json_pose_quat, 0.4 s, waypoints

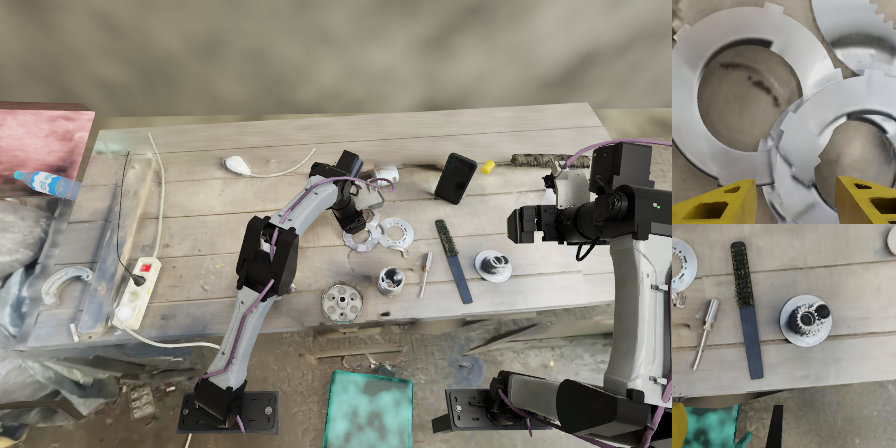R 270 -332 312, 46 0 -89, 0 -100 0, 94. L 467 3 36, 13 -31 -94, -92 -39 0, 35. Camera -83 47 898, 53 1 -85, -1 -100 -1
{"right": {"position": [0.270, -0.332, 0.312], "rotation": [0.000, -0.972, 0.001, -0.235], "gripper": 0.094}, "left": {"position": [0.467, 0.003, 0.036], "rotation": [0.094, 0.822, -0.544, 0.139], "gripper": 0.035}}

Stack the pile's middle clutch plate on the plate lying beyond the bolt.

{"left": {"position": [0.466, -0.002, 0.012], "rotation": [0.094, 0.822, -0.544, 0.143], "gripper": 0.036}}
